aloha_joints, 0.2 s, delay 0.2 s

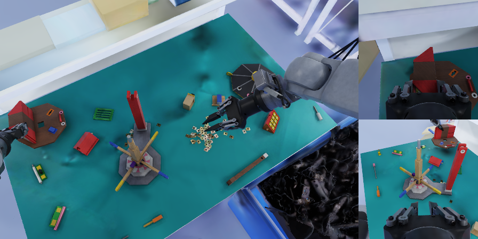R joints -113 -48 56 94 80 11 -52, 467 -103 243, 0 72 -69, 100 3 3, 23. L joints -67 -32 143 -93 -132 -4 -18, 589 509 135, 69 17 -71, 24 -97 0, 47. Camera 167 11 906, 45 -5 -89, -12 -99 0
[-1.176, -0.551, 2.491, -1.629, -2.298, -0.074, -0.314, 0.52, -1.974, -0.840, 0.973, 1.634, 1.396, 0.185, -0.903, 0.25]

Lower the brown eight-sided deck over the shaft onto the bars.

[-1.200, -0.523, 2.498, -1.630, -2.290, -0.045, -0.252, 0.02, -1.974, -0.840, 0.973, 1.634, 1.396, 0.185, -0.903, 0.26]
